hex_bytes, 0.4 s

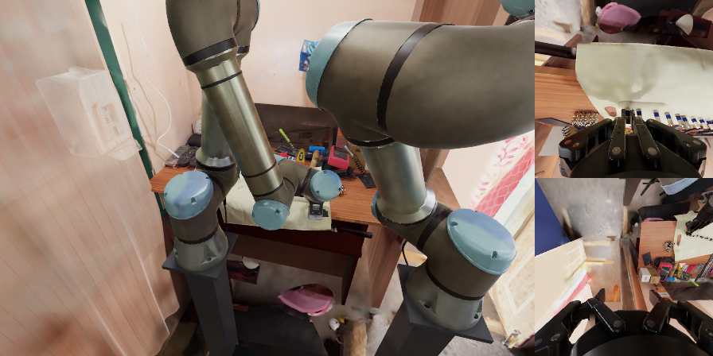R 562 168 693, 11 89 45, -97 -1 26, 88. L 151 569 735, 3 67 74, -100 -2 6, 12. Camera 600, 0 56 83, 100 1 0

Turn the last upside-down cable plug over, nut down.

8008008008008008000008228048157FB7167B3FF0
